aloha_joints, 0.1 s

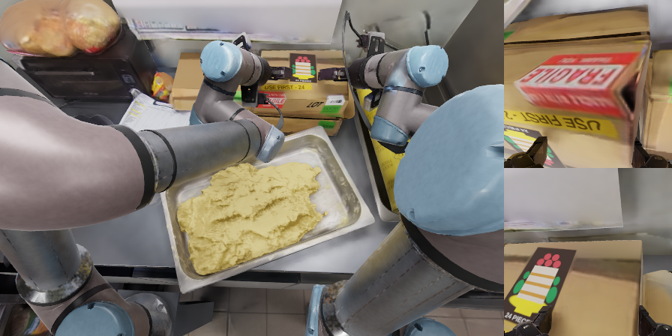R joints 75 -71 117 -170 -59 168, 673 -196 173, 60 37 -71, 23 -93 -29, 88. L joints 54 -64 108 -178 -87 -26, 675 -18 174, 60 -37 -71, 25 93 -28, 86. Camera 81 2 769, 43 4 -90, 4 -100 -3
[0.945, -1.121, 1.878, -3.100, -1.523, -0.446, 0.98, 1.305, -1.242, 2.034, -2.971, -1.036, 2.928, 1.00]

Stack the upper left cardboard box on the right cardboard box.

[0.940, -1.112, 1.881, -3.113, -1.526, -0.449, 0.97, 1.303, -1.236, 2.040, -2.983, -1.029, 2.925, 1.00]
